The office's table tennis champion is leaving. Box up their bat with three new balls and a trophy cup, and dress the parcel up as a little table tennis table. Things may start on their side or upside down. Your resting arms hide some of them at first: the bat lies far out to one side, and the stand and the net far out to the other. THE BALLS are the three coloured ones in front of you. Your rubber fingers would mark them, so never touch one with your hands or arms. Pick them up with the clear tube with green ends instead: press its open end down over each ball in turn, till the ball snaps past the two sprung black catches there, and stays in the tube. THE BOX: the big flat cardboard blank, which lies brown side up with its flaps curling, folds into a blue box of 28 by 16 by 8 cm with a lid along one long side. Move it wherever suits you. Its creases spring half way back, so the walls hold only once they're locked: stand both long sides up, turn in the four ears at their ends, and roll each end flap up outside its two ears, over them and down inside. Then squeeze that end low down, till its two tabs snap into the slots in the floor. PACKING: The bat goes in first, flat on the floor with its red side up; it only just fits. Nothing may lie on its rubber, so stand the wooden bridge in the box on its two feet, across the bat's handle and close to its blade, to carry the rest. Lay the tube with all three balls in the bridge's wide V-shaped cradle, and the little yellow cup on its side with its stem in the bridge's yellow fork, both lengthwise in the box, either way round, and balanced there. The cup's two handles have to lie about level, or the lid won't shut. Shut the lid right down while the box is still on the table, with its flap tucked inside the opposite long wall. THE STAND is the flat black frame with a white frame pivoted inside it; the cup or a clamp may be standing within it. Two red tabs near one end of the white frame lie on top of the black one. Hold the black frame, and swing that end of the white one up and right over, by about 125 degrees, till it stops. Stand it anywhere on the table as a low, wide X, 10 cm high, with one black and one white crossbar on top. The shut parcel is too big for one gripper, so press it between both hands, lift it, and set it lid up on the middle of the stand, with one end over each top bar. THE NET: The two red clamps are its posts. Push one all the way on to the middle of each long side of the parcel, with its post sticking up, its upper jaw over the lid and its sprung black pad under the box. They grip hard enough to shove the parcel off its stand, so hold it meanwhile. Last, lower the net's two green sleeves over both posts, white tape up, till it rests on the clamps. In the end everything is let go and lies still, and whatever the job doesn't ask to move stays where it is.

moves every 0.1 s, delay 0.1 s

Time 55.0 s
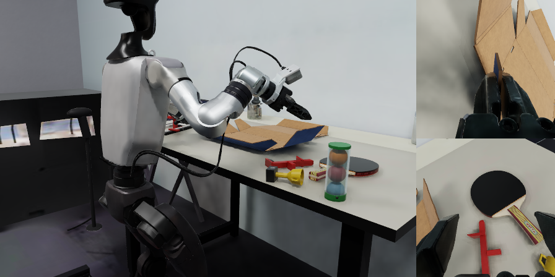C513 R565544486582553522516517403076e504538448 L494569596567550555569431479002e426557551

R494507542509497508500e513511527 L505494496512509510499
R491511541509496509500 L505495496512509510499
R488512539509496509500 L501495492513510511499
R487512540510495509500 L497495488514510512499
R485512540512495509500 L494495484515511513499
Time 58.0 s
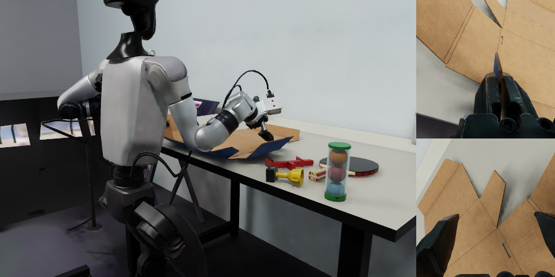C513 R549564530557557558515563424076e497555474 L465565569566549557574468442002e391541533

R496499507 L497502498
R497499506 L497502498
R498498504 L498501498
R499498502 L499501499
hold
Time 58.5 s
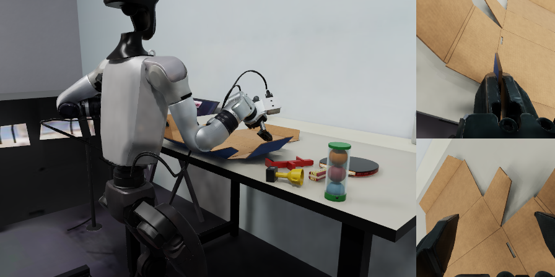C513 R548564531556557559516563424076e497554475 L464565568566549557574467442002e391541532

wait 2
R506503507
R512506514
R516512517
R516517515
R516518515
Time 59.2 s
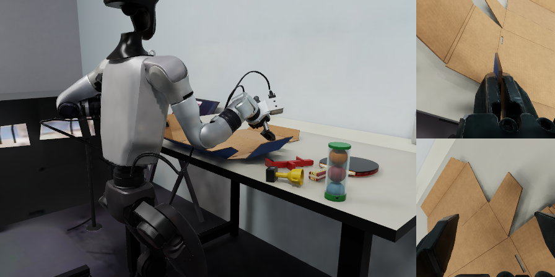C513 R552566537556557560517563425076e500553478 L464565568566549557575467442002e391541532

R516518515
R515514513
R515511511
R515508510
R515508510
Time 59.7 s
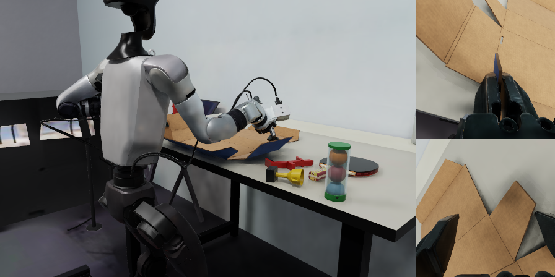C513 R559571544556557560516563424076e503550483 L464566568566549557575467442002e391541532

R511505505
R506503501
R503495503
R502487507
R499486508497497498493
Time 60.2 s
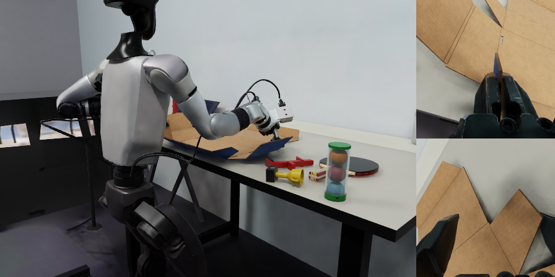C513 R561571546556558559516562423075e506547485 L464566568566549557575467442002e391541532

R495487508495493498493
R492489506491487497484
R490489505489484496487
R490494503489481497482
R491500501490479498488
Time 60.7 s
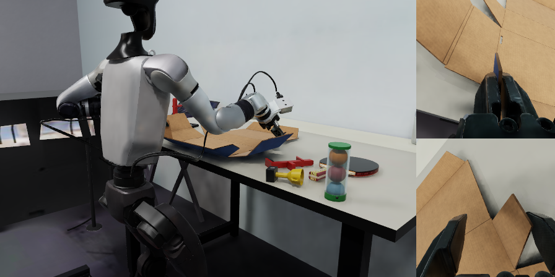C513 R559567547550563559532550420054e510543486 L464566568566549557575467442002e391541532

R492503500492478500482
R493505499493477501488
R493506498494477502482
R495508495493478501488
R495506496492484499484
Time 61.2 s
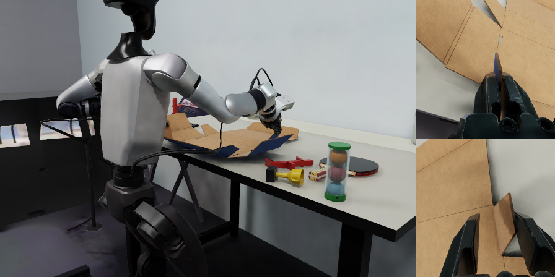C513 R556569545527570566560541432024e516535484 L464566568566549557575467442002e391541532

R495504497492490496489
R495500500493497493487
R497495501494500490492
R498494502497501492493
R499493502500500496500
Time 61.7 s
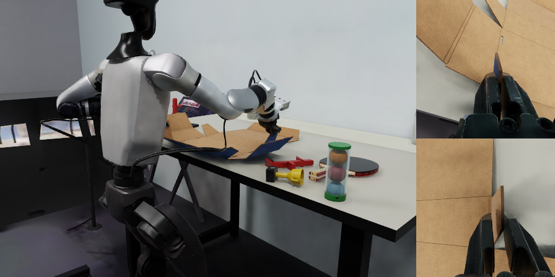C513 R555570545531574559567526431005e516535484 L464566568566549557575467442002e391541532

R498493501503501496494
R497493500504501495500
R495491499506502489500
R493490498507502486500
R492488498508502483500
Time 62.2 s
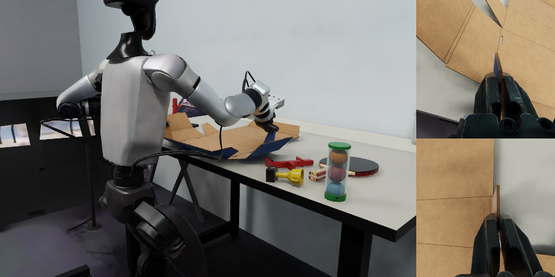C513 R553569544542566562569521431003e513540480 L464566568566549557575467442002e391541532

R492488498508502482498
R491489497509502482498
R490490496510502482498
R490491496511502483498
R490491496512501483498
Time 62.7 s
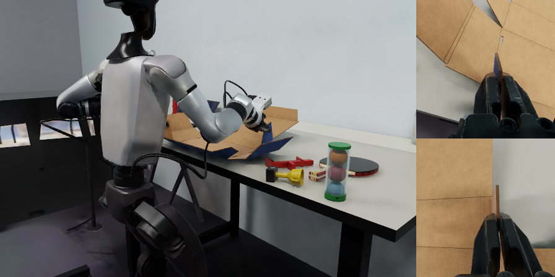C513 R549567542559545567570512430002e504549471 L464566568566549557574467442002e391541532

R490492495512501483498
R490493495512501483498
R491494495512501484498
R492495496511500487498
R493496496510500489498
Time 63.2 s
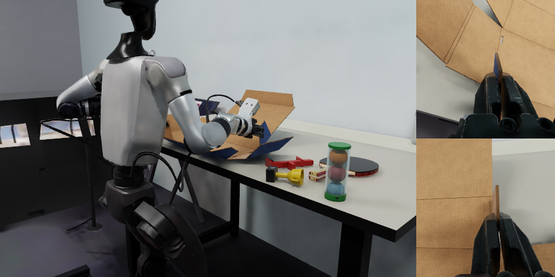C513 R546566539568521571571507430002e496554465 L464566568566549557574467442002e391541532

R494496496509500490498
R494496496509500489498
R493497495509500489498
R495497496507500492498
R497497498504500495498
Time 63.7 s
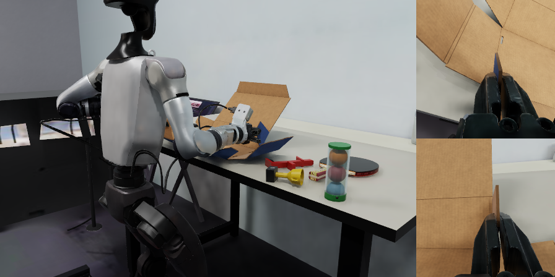C513 R544565538569505572572506430002e491556464 L464566568566549557575467442002e391541532

R499497499
R500498499
hold
hold
hold
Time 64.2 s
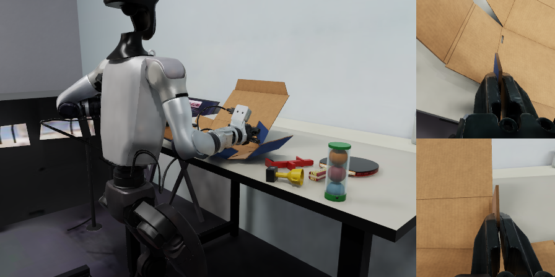C513 R544565538569503572572505431002e490556464 L464566568566549557575467442002e391541532

hold
hold
hold
L500500500500500500517
L500500500500500500517
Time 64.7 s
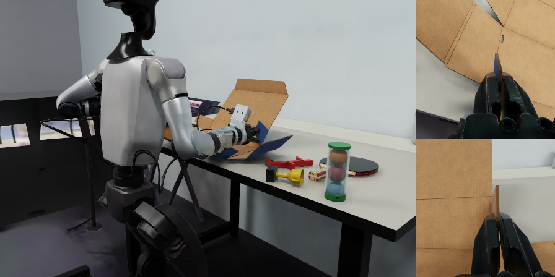C513 R544565538569502572572505431002e490556464 L464566568566549557575467442011e391541532

L500500500500500500512
hold
hold
hold
hold
L502496504500500500513
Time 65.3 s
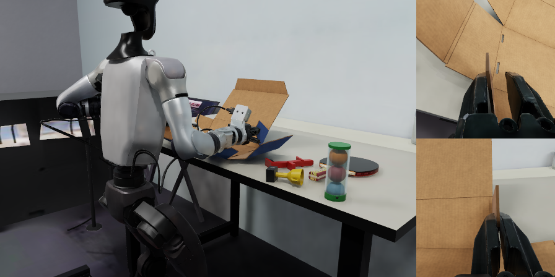C513 R544565538569502572572505431002e490556464 L464566568566549557575467442017e391541534

L503493508500500500513
L508483520500500500507
L511476528
L519477531500503501500
L522484530500505503500
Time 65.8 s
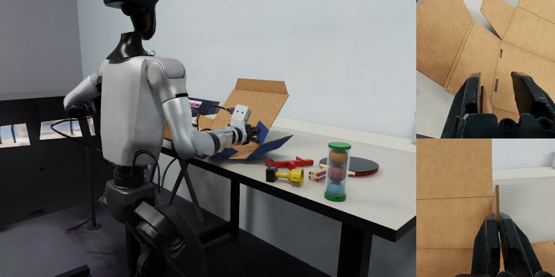C513 R544565538569502572572505431003e490556464 L469559576567549556573467440029e395540545

L520491527500505504500
L520493527501507505500
L523493529501509506500
L525491530502510506500
L522491531501510507500
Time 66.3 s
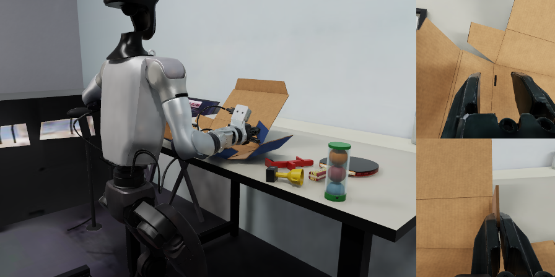C513 R544565538569502572572505431003e490556464 L481554587571552547566474430029e405535561

L519489533501511508500
L515488531501510507500
L509486533501511508536
L506483535501512509536
L502484532502509508524e521485512
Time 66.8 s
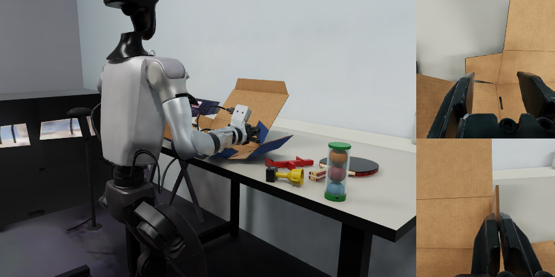C513 R544565538569502572572505431003e490556464 L489547600573560532551483416062e415526571

L492498523500508510506e515490507
L485505517499508512500
L486505509500505508500
L491509501500501504500
L497507495
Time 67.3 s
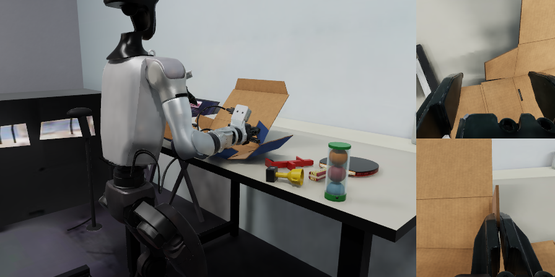C513 R544565538569502572572505431003e490556464 L484554603566572523545487412066e419523574

L503498497501498496500
L504494498501498495500
L504493499501498496500
L504493500501498496500
L504494501501499496500
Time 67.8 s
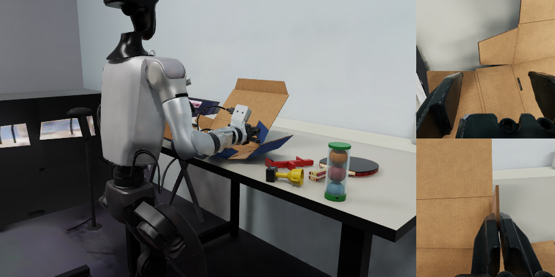C513 R544565538569502572572505431003e490556464 L484558599565572522545486412066e417525572

L503494501501499496500
L503493502502498497500
L503491504502498497500e502506499
L503489505502498496500e502505500
L502489507502499497500
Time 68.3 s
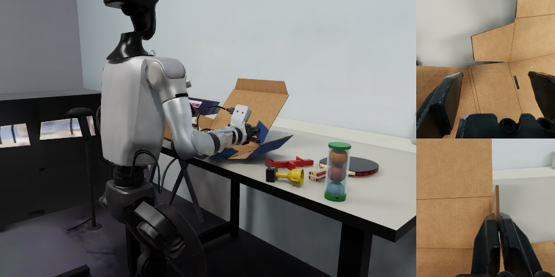C513 R544565538569502572572505431003e490556464 L484560597566572522546485412066e416527572

L501488508503498497500
L502489507502499497500
L502488507502498497500
L502491506502499498500
L501494504
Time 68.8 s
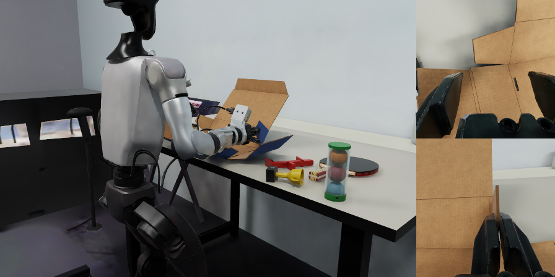C513 R544565538569502572572505431003e490556464 L485558599567570523546485412066e417528572

L500497502
L500498501
hold
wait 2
L508507504501500499500
L516514507
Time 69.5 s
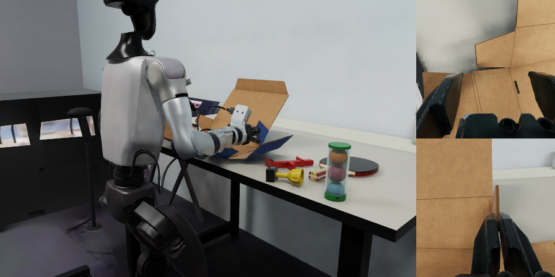C513 R544565538569502572572505431003e490556464 L486558600568569525546486412066e419529572

L521520509502499498500
L520523509
L515518507502500499500
L510513505
L506506498
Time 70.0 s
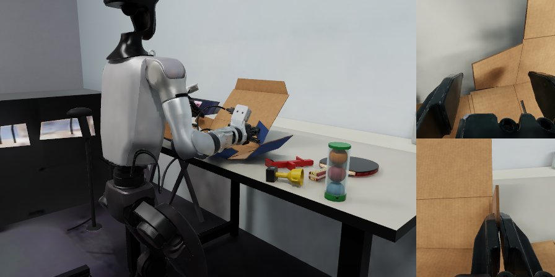C513 R544565538569502572572505431003e490556464 L493564603569567527547487413066e424532572

L507501492
L508496487500500501500
L509494483
L507495486
L502493486495503503481
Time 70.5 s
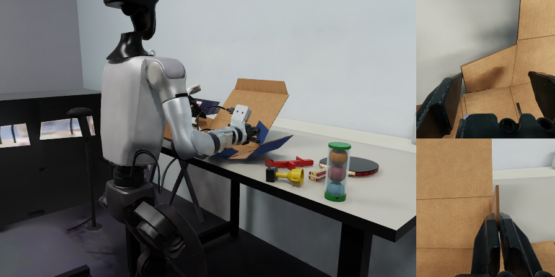C513 R544565538570502572571505430003e490556464 L494563600567569529548490413062e427532573

L500490485491504505481
L500493484487506508474
R498500502 L500498487486507510483
R498500502 L500505490485509513478
L499511492484510515486
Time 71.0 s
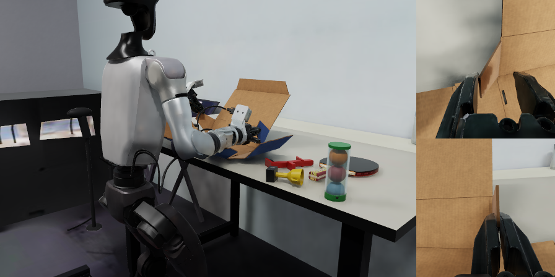C513 R545564538570502572571505430003e490556464 L495558596562578513542481411028e431527575

L498514494488507514484
L496515495492503512491
L497511495496500508491
L499506496499499504495
L501503496500500502490
